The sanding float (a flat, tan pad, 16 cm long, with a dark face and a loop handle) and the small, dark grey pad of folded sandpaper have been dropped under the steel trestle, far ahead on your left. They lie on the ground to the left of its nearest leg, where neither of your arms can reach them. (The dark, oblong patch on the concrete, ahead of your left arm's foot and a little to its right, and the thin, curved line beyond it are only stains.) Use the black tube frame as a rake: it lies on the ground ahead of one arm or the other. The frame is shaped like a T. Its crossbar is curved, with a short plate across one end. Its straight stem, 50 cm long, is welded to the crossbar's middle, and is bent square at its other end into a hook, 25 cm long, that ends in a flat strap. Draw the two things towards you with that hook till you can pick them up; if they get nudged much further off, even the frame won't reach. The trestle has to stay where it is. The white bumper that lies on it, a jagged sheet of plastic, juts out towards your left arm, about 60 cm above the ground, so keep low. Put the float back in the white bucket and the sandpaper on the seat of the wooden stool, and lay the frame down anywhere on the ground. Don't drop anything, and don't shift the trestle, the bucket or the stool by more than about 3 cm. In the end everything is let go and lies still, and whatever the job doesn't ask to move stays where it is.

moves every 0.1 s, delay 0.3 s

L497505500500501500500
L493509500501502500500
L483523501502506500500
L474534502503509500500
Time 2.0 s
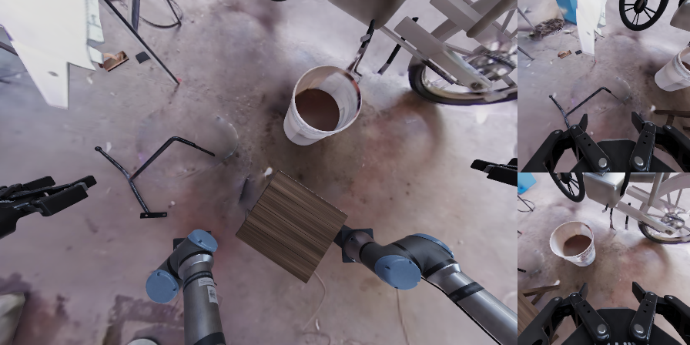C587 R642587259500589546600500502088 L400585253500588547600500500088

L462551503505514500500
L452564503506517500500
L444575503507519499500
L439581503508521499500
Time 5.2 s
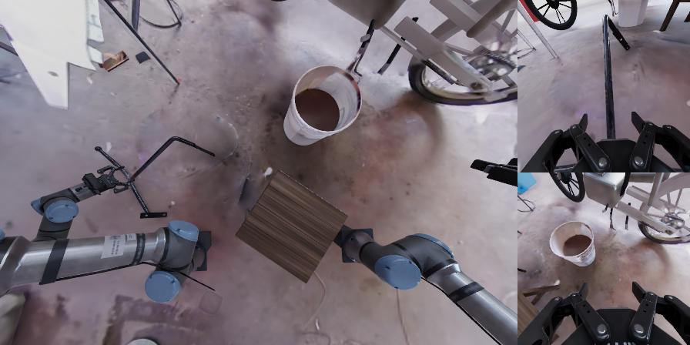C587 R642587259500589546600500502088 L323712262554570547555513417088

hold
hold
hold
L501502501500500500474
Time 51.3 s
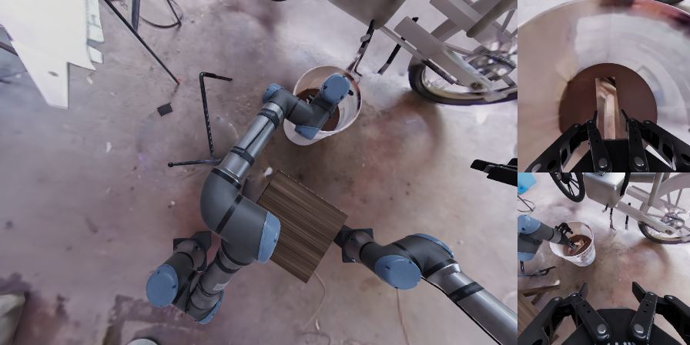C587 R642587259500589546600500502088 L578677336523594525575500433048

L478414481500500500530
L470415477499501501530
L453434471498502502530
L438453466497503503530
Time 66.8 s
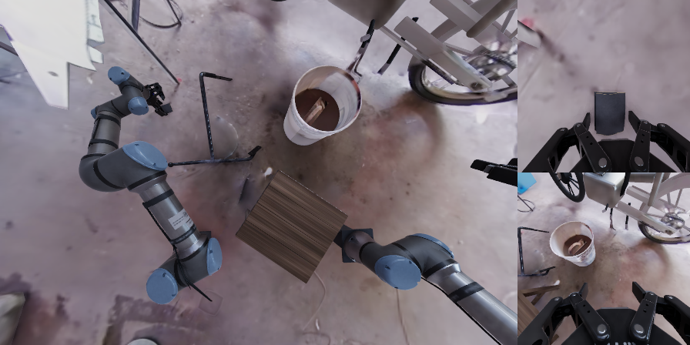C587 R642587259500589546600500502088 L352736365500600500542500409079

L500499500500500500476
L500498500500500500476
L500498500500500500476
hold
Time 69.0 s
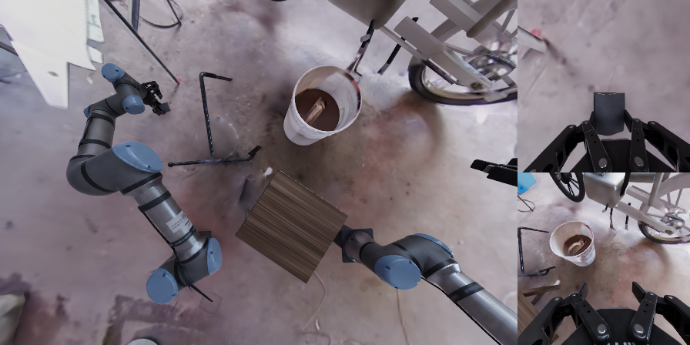C587 R642587259500589546600500502088 L354725360500600500542500409060

L539465396
L540468392
L541469391
L541469390
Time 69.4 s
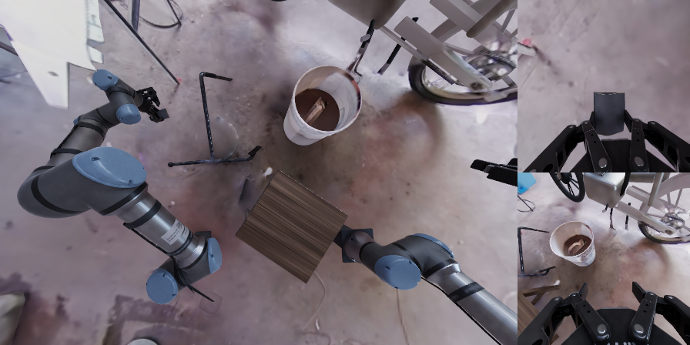C587 R642587259500589546600500502088 L361714340500600500542500409060

L541470390
L542469392
L544468395
L547465401
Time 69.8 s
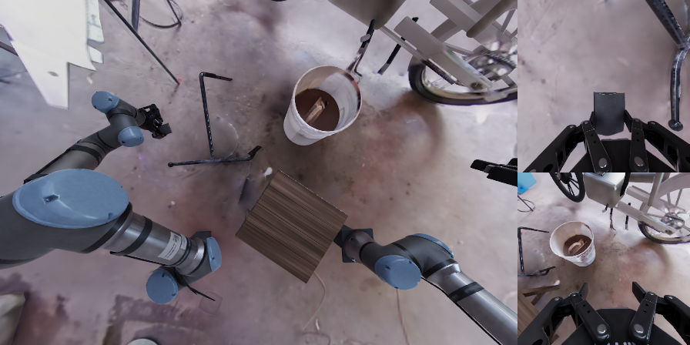C587 R642587259500589546600500502088 L370706314500600500542500409060

L550462406
L554458414
L558454420
L563449429
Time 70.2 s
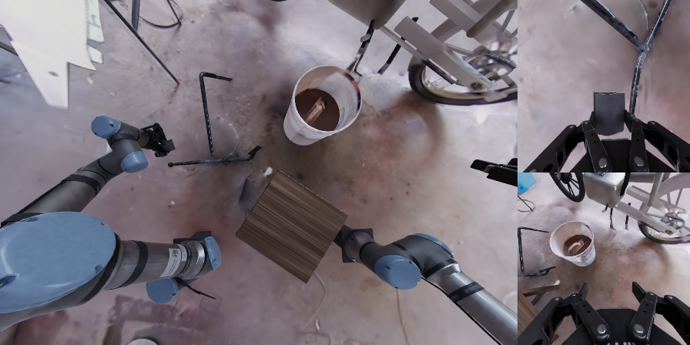C587 R642587259500589546600500502088 L381698289500600500542500409060

L568446436
L572441445
L576437451
L580433459
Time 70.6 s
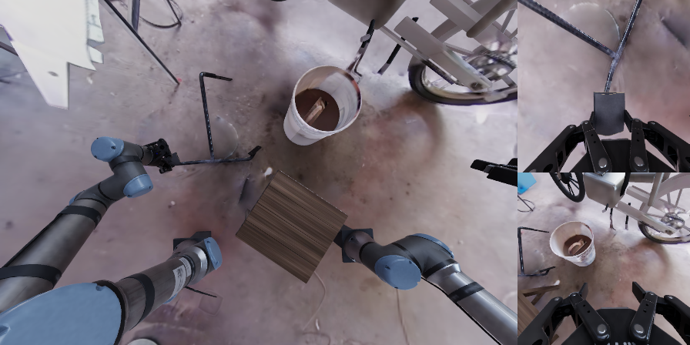C587 R642587259500589546600500502088 L394686271500600500542500409060

L583429464
L585427468
L586425470
L587423471
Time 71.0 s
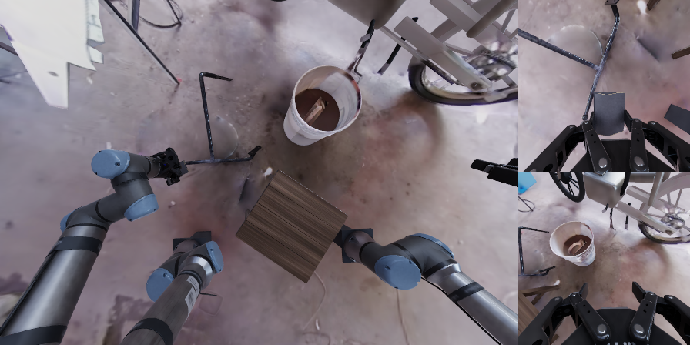C587 R642587259500589546600500502088 L413670259500600500542500409060

L587423472
L588427471
L588430470
L590438467
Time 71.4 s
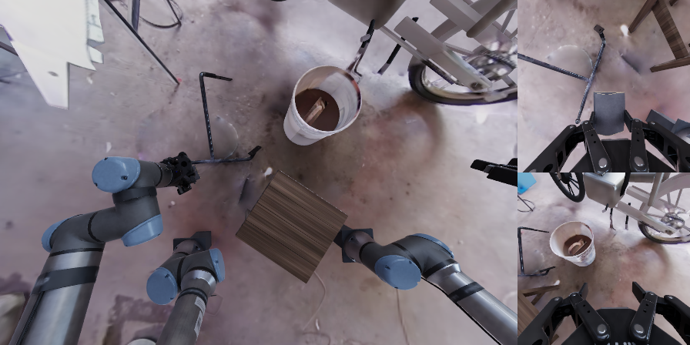C587 R642587259500589546600500502088 L433652252500600500542500409060

L591444465
L592454462
L593461460
L595471457
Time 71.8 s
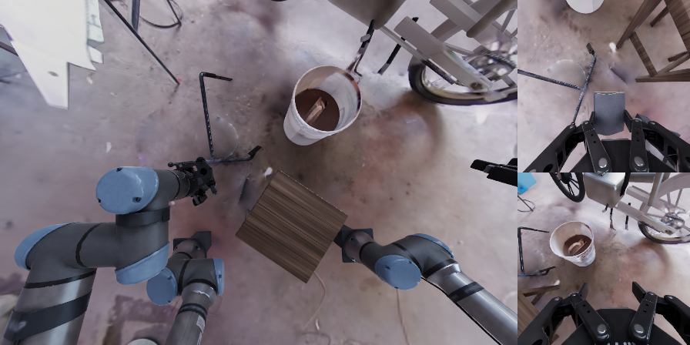C587 R642587259500589546600500502088 L455636245500600500542500409060

L596479455
L597487452
L598492451
L596497451
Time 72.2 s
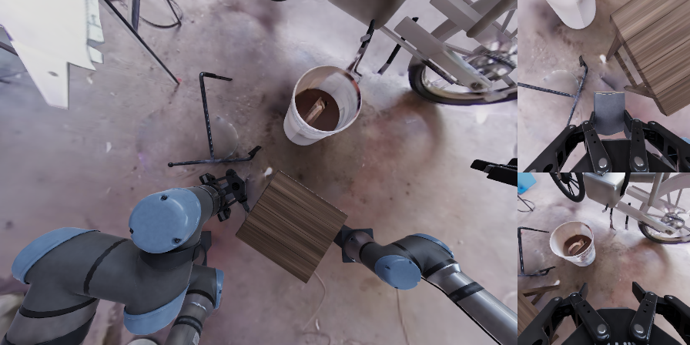C587 R642587259500589546600500502088 L477627235500600500542500409060

L594499452
L585508457
L576517462
L561526469
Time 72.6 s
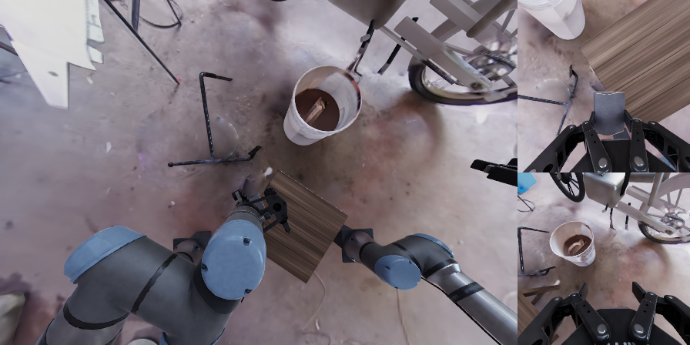C587 R642587259500589546600500502088 L500625224500600500542500409060

L549532476
L535531483
L524530489
L514525493
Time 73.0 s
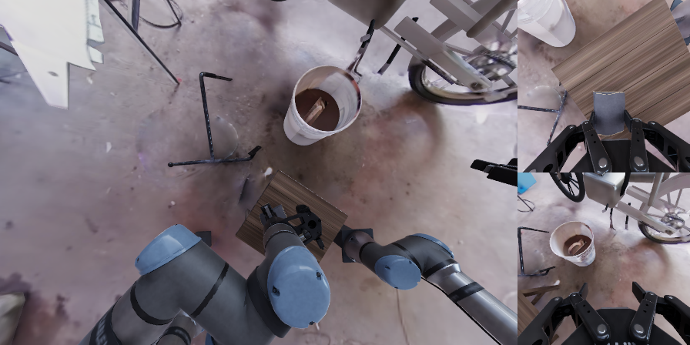C587 R642587259500589546600500502088 L517629215500600500542500409060

L508521496
L504515498
L502510499
L501507500500500501519
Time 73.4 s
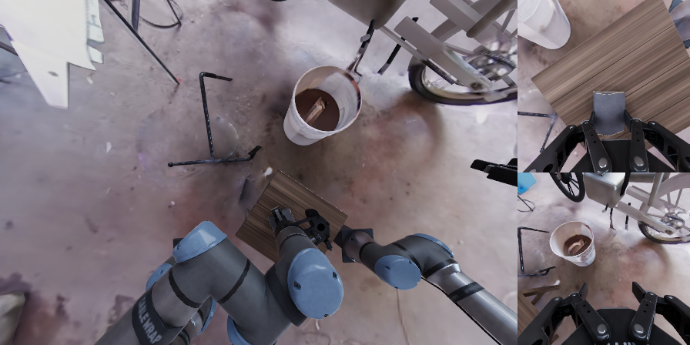C587 R642587259500589546600500502088 L523635212501600500542500409060

L501504500500500501519
L501503500500500501519
L500501500500500501519
L500501500500500500517
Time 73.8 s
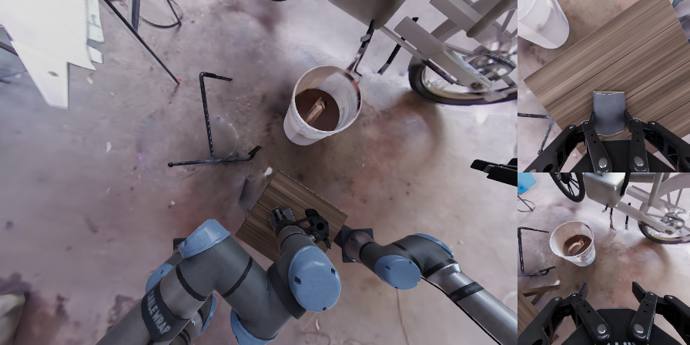C587 R642587259500589546600500502088 L523638212500600500542500409060

hold
hold
hold
hold
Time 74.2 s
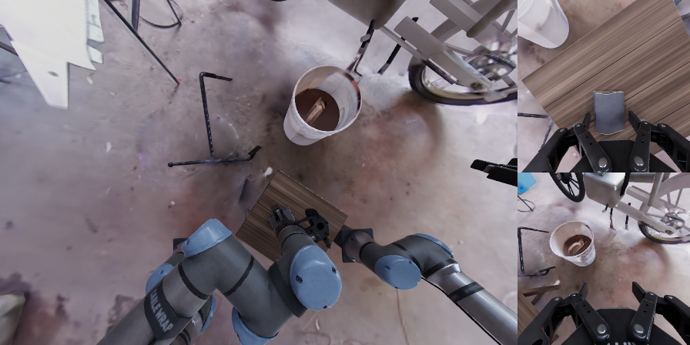C587 R642587259500589546600500502088 L523638212500600500542500409079

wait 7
L499493501500500500508
L498487502500500500508
L492471506500500500508
L486457509500500500508
L464453513
L444453515
